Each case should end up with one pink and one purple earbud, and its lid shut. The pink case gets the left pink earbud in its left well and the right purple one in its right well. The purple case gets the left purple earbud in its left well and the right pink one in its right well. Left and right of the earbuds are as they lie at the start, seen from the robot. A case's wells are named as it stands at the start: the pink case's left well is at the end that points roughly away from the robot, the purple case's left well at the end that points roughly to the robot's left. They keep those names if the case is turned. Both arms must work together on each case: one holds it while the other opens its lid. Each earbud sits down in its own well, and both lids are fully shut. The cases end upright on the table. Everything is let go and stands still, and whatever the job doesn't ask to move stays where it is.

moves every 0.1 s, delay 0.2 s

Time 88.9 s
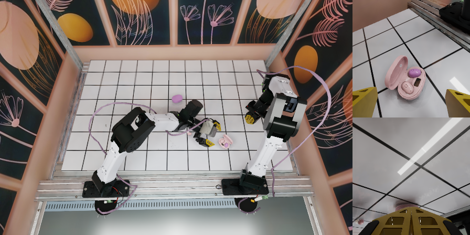C561 R582721361470591470566497425000 L543721343586541468457521412070

R477506493506503499500 L500486521502482496500
R477507493506504500500 L499488522502481496500
R476508494506504500500 L499489522502481496500
R474508492506504501500 L496489526501477496500
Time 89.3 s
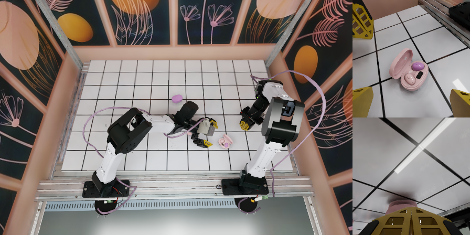C561 R576723355471591470566496425000 L541720345589540477467520408075

R472508492506504501500 L493489529501473495500
R477506496506504501500 L491488532500469495500
R483503501505504501500 L490486535501467494500
R488502504505504501500 L491485537501466493500
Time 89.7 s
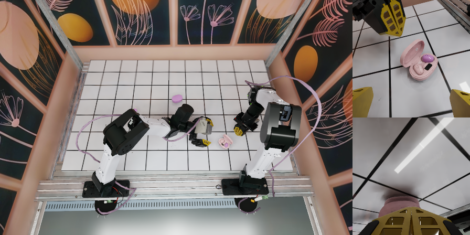C561 R568726349472591470566496425000 L537721349591542495487517402075

R489501503505503501500 L490484536501466493500
R487501501504502501500 L490484535501466493500
R487500501504502502500 L489484534501466493500
R487500500504502502500 L488483534501466492500
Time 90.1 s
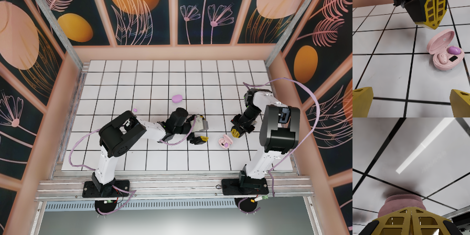C561 R566726348472592472565496424000 L532722356588543520515515402075

R487500499504502502500 L488484531501466492500
R486499498504502502500 L488485529501466492500
R486499499504502502500 L487485529502466492500
R486500499504502502500 L486485529502466492500
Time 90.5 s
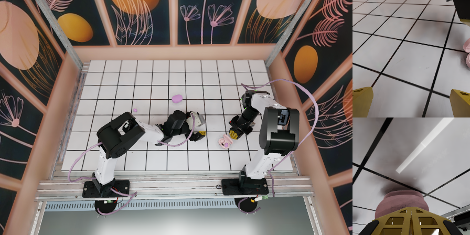C561 R563726346472592472565496424000 L527723364579543543542513410075

R486500499504502502500 L484485529502465492500
R486501498504502502500 L483486528502465493500
R486500498504502502500 L482487527501465493500
R486501499504502502500 L482489528501465493500
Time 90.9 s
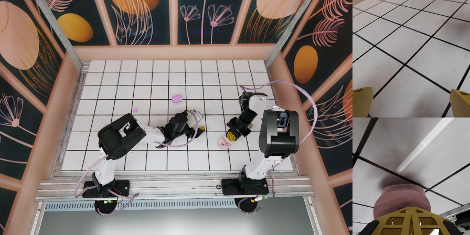C561 R561726344472592472565496424000 L522723370565543563565512425075

R486502499504502502500 L482490528501465493500
R486504499504502502500 L484490529501465494500
R487505499503502502500 L483495527500465495500
R487506501504502502500 L482502525499465496500
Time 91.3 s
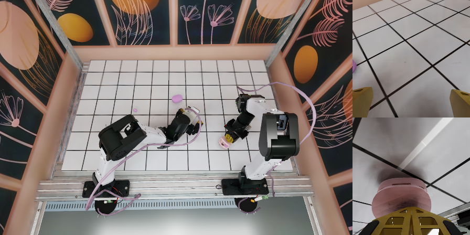C561 R558727341473592472565496424000 L517721376546542578584509446075

R488507502504502502500 L480510523498465498500
R489509503504502503500 L478516521497465499500
R491510504504502503500 L478517519497465500500
R493507505504502503500 L477516518498465500500
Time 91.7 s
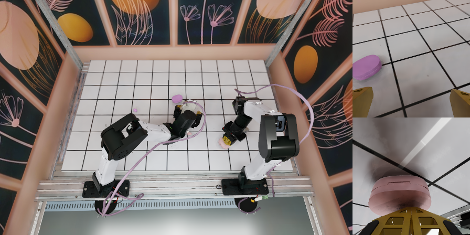C561 R556729340473592472565496424000 L513719384524543587596504472075

R493505506504502502500 L476516518498465500500
R493505506504502502500 L477516515499469501500
R493505506504501502500 L478516511499473503500
R493505506504501503500 L479516508500477504500
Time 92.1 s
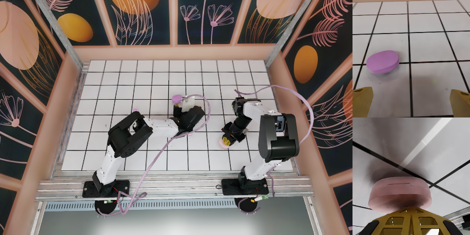C561 R556730340473592472564496423000 L510721390501547588600500498075

R494505506504501503500 L479515509500478504500
R494505506504501502500 L476517517501476504500
R496505506503500501500 L472520525501474504500
R497505505 L475518520502479505500
